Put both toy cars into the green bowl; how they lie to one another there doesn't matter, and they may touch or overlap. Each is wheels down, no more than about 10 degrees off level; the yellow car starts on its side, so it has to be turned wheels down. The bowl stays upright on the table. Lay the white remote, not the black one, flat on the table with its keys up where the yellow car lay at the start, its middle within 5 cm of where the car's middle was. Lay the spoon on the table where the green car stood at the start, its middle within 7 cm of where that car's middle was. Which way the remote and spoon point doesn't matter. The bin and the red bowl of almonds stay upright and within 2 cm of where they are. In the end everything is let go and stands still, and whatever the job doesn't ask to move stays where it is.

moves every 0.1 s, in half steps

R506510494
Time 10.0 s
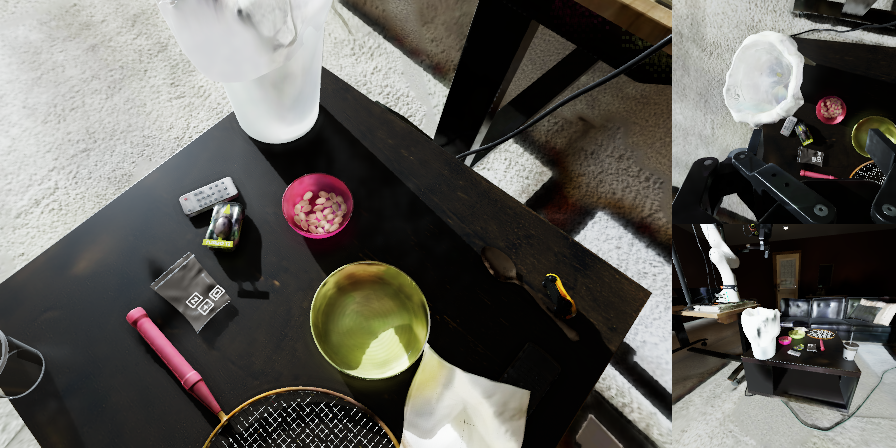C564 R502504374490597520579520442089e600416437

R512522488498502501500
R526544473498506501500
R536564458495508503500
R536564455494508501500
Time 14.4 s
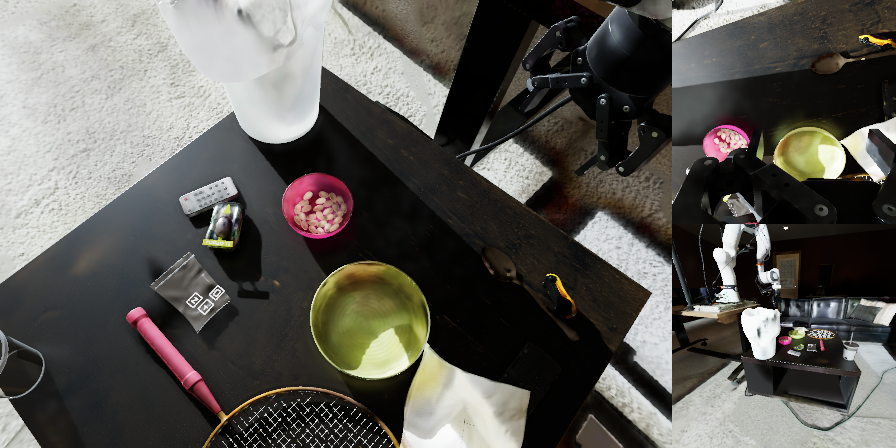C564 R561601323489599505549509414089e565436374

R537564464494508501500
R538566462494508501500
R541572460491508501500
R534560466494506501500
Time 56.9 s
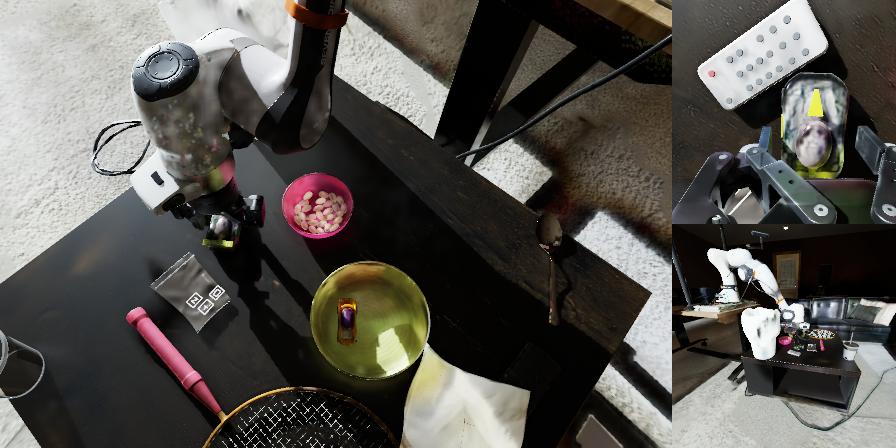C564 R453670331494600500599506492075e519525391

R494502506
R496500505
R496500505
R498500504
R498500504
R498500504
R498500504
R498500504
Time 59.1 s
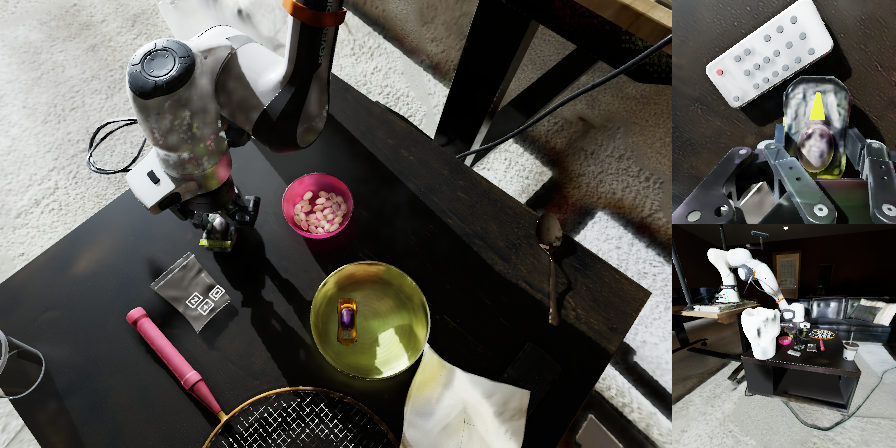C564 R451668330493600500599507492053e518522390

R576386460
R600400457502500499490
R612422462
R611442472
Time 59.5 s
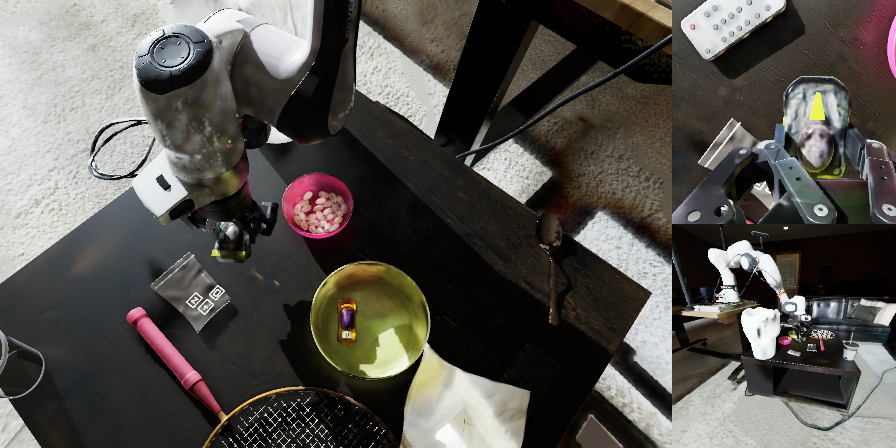C564 R462657320494600500600506493053e517509385

R585460487
R579470488501500502490
R578474482
R584476474
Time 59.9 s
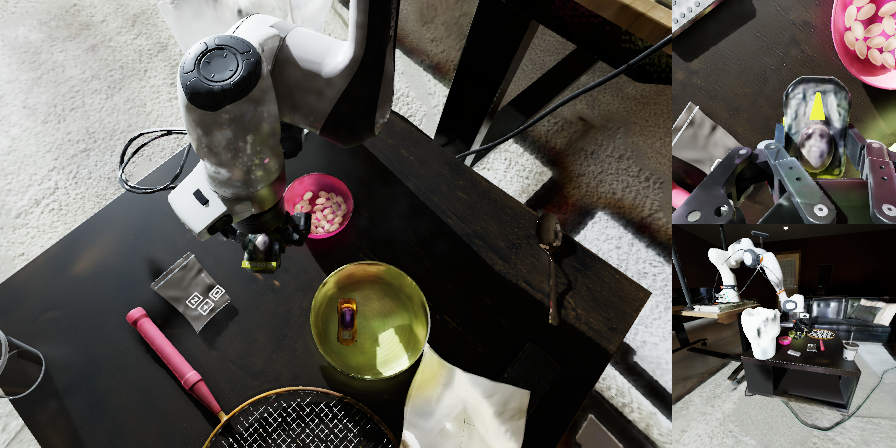C564 R474656316495600501600505494053e520503380

R570476477500500504490
R573474474
R574472473
R581472469499498503490
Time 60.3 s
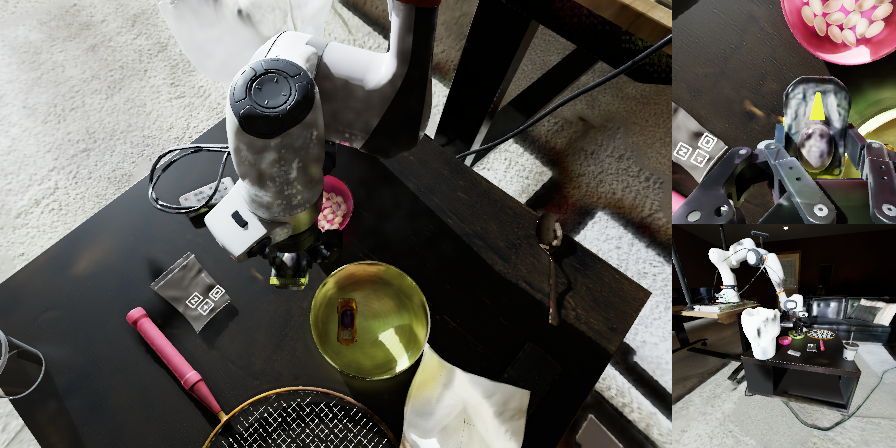C564 R485656309495600501600506494053e523502374

R568472478
R570472477
R571474475
R580474470
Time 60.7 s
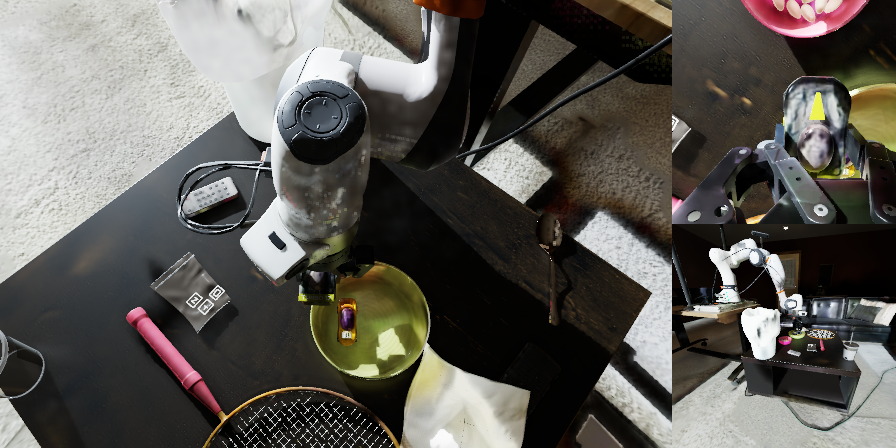C564 R495656303495600501600505496053e527500369

R566474478
R569476476
R571476475498500504490
R567476477
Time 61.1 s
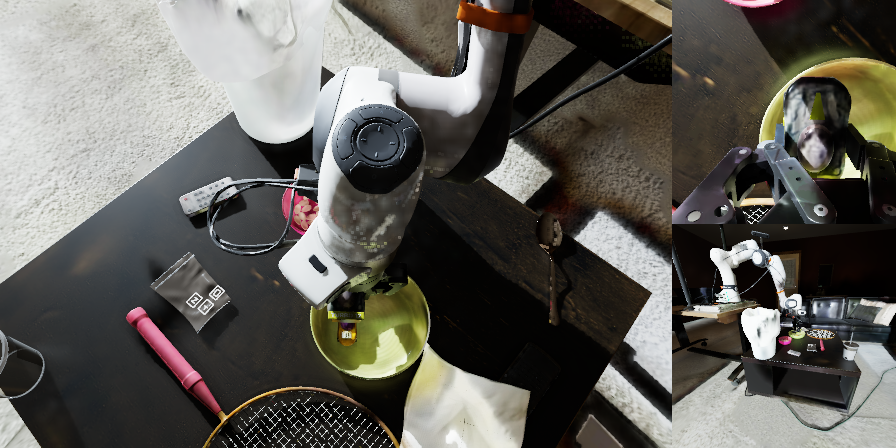C564 R505656297495600501600505496053e532500365

R567478477
R560478479499500503490
R551480484
R537480492
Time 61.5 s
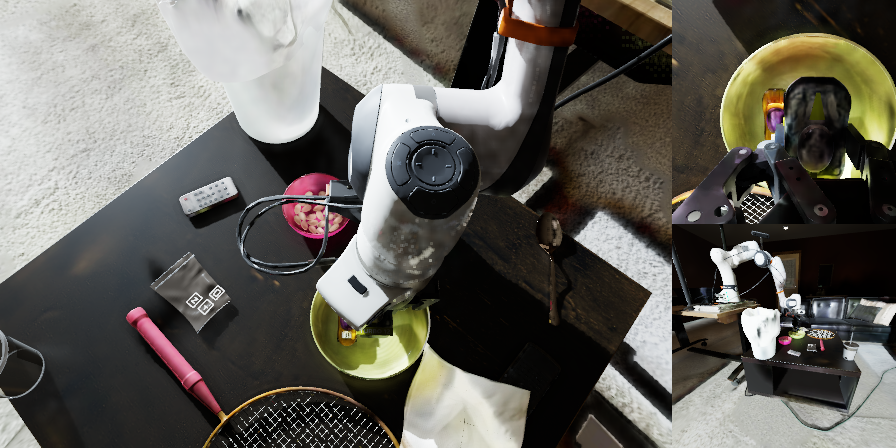C564 R514656292495600501600505497053e537500361

R528482497
R523484500
R519486501
R519486501
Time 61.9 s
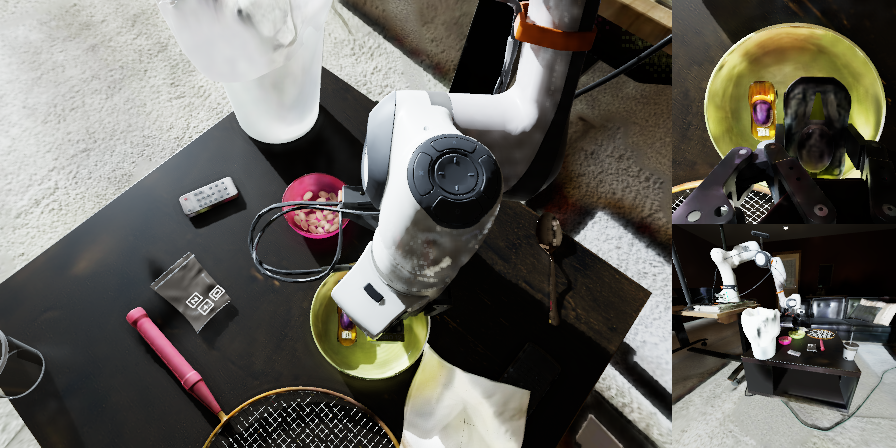C564 R518656290495600501600505498053e538500360

R519488501499502503490
R519490501
R519494501
R514494501
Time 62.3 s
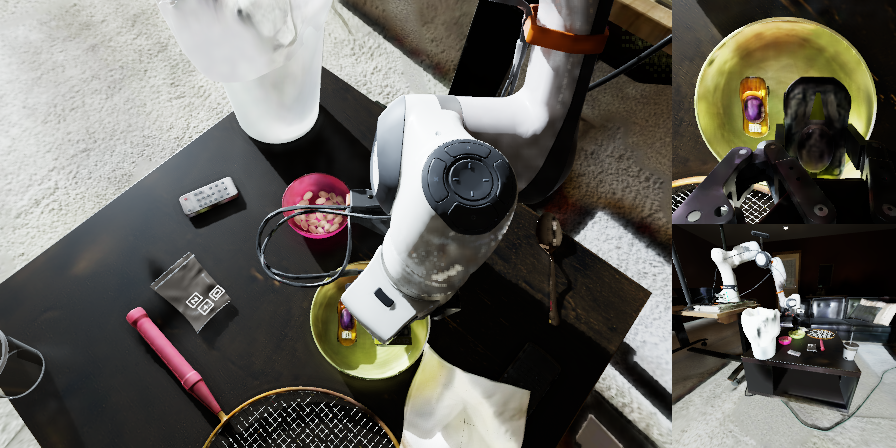C564 R520656289494600501600506498053e539500359

R509494504
R506494506
R504494507
R502494508
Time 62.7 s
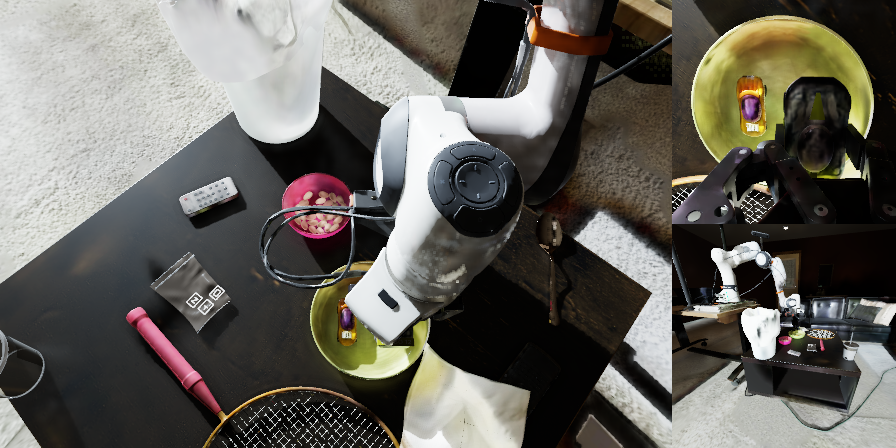C564 R520656289494600501600506498053e540500359

R504494507
R503494505
R505492504
R505492504
R505492504
R505492504
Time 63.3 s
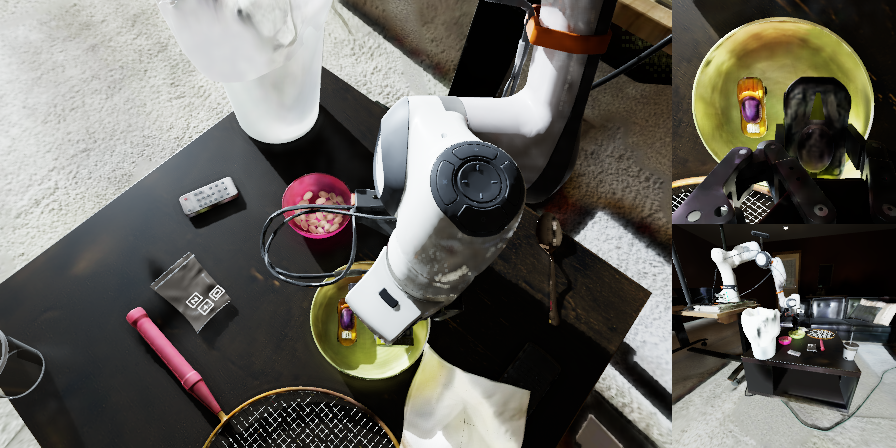C564 R520656289494600501600506497053e540500359

R505492504
R505492504
R502492503
R499490503
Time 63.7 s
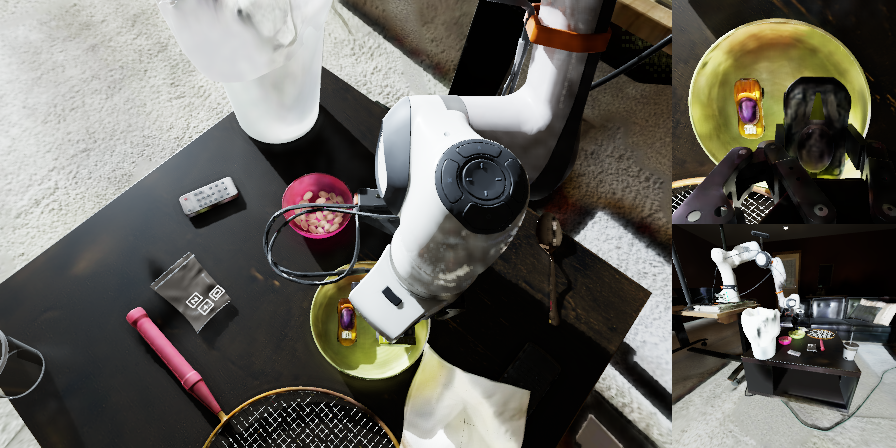C564 R521656289493600500600507497053e540500359

R498490501
R497492502
R498492501
R498494501
R498494501
R498500501
R497506502
R497520502
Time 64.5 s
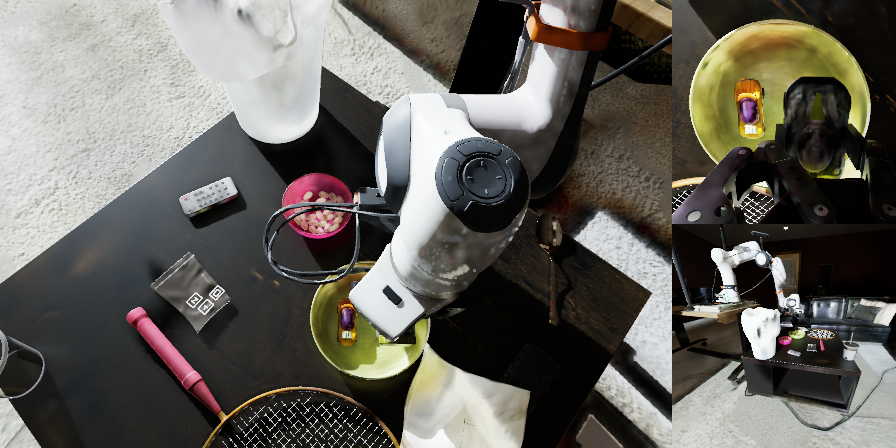C564 R521656290493600500600507497053e540500359

R498536501
R500548500
R498554497
R497550490
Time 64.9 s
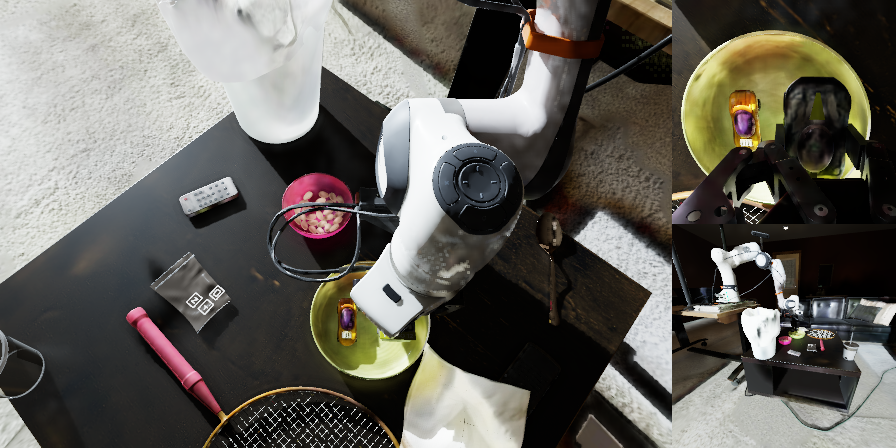C564 R522660292494600502600506496053e540502359

R492546486
R493540483
R490538483
R490530483
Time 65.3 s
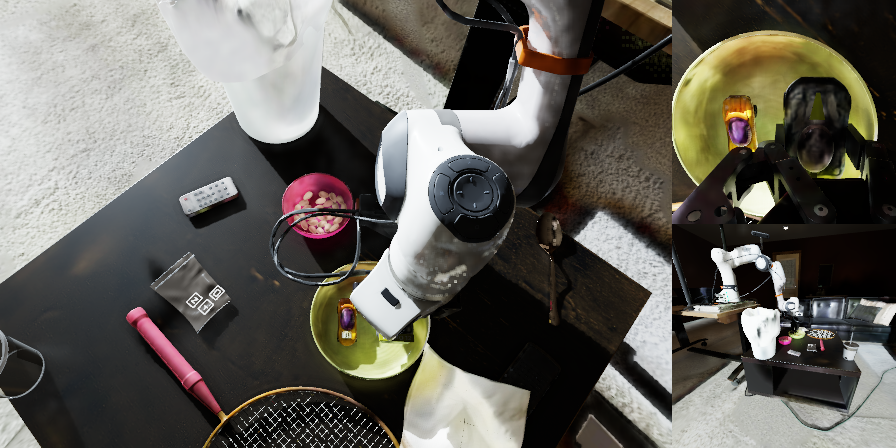C564 R522664292494600501600506496053e540506359

R491530484
R492532486
R493528488
R493526488
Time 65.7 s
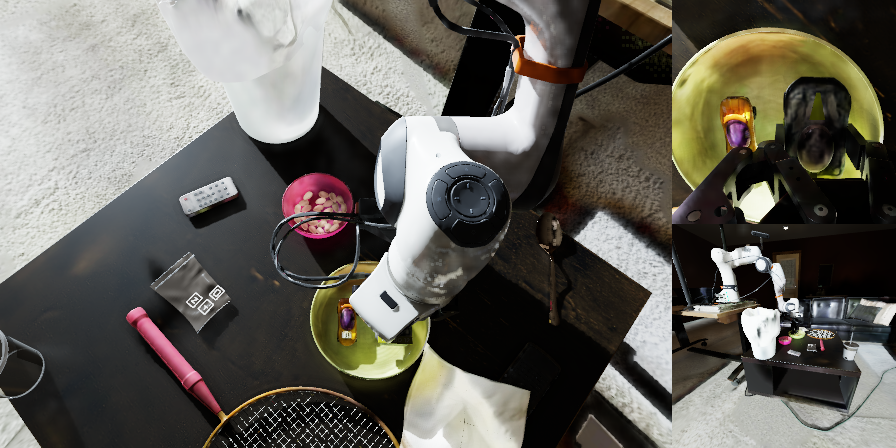C564 R522666291494600501600506495053e541508359

R493524488
R493520488
R493518488
R493516488
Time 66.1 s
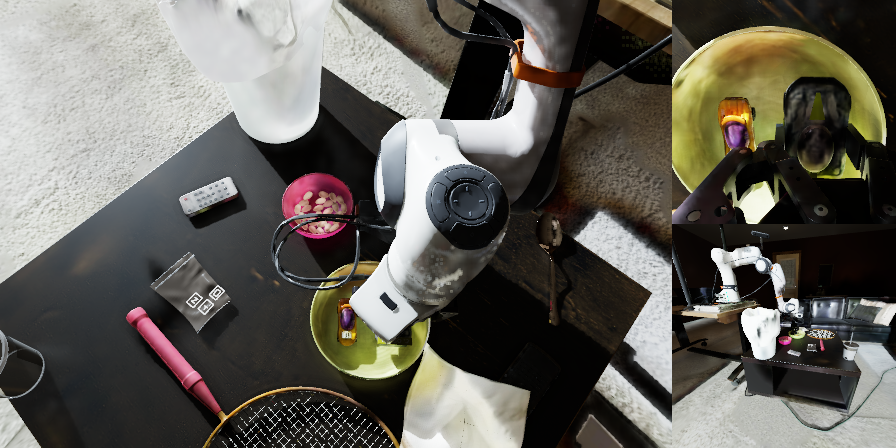C564 R522667291494600501600506495053e541510359

R494516490
R494514490
R494514490
R494514490
R494514490
R494516490
R492516491
R493514492
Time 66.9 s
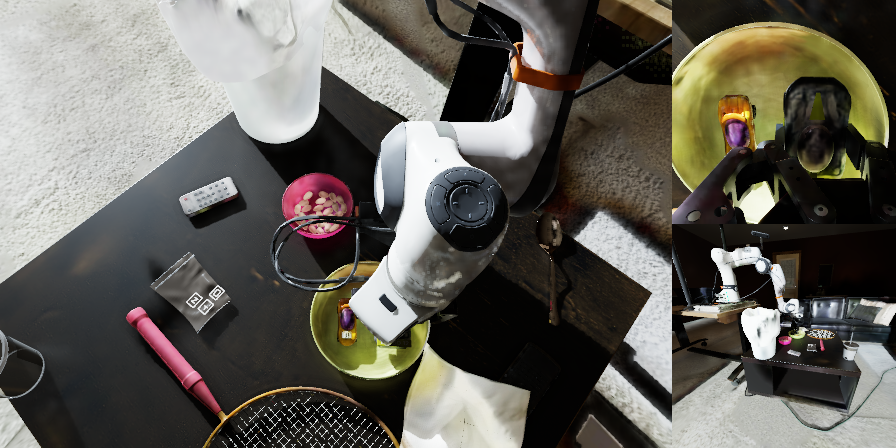C564 R522667291493600501600507495053e541510359

R494512494
R497510495
R497510495
R497510495
R497510495
R495508496
R495508496
R495508496
